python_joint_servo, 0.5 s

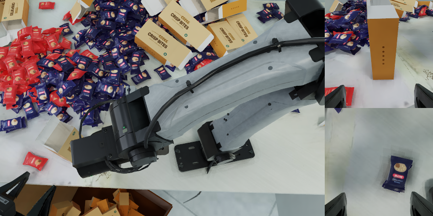R joints 95 70 44 -66 23 104, 52 -225 97, 39 0 -92, -14 -99 -7, 64. L joints -116 116 43 22 -77 -49, -3 25 65, 81 -56 -18, -57 -82 -1, 70. Camera -127 -236 610, 42 -9 -90, -20 -98 0
right.servo_j([1.651, 1.228, 0.773, -1.146, 0.400, 1.810])
right.gripper.move(0.064)
left.servo_j([-2.027, 2.024, 0.755, 0.388, -1.338, -0.855])
left.gripper.move(0.070)

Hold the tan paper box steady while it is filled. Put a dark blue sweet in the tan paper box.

right.servo_j([1.604, 1.204, 0.789, -1.255, 0.339, 1.825])
